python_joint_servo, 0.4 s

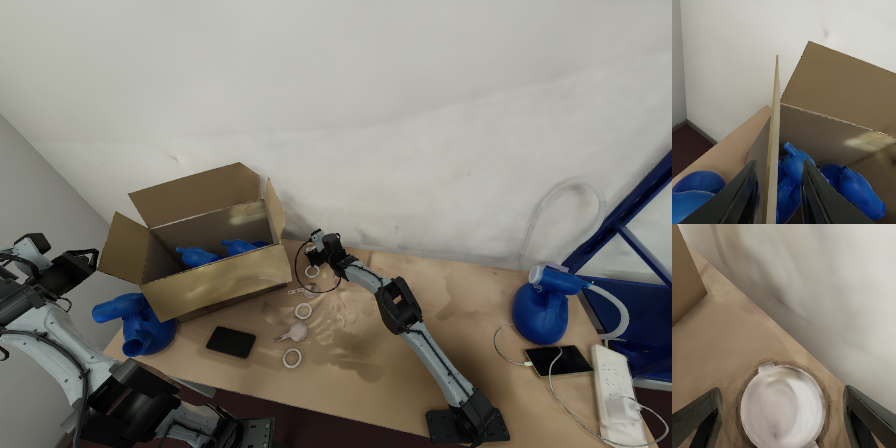R joints 33 164 137 1 -5 -2, 608 105 36, 70 56 -44, 63 -78 0, 80. L joints 59 92 105 -43 44 -3, 322 613 404, 92 17 -36, 31 -86 40, 29. Camera -69 9 880, 69 0 -72, -4 -100 -3
right.servo_j([0.579, 2.859, 2.387, 0.018, -0.090, -0.041])
right.gripper.move(0.080)
left.servo_j([1.022, 1.609, 1.830, -0.743, 0.771, -0.060])
left.gripper.move(0.029)

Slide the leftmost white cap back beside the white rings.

right.servo_j([0.580, 2.963, 2.535, -0.042, -0.076, -0.027])
left.gripper.move(0.030)
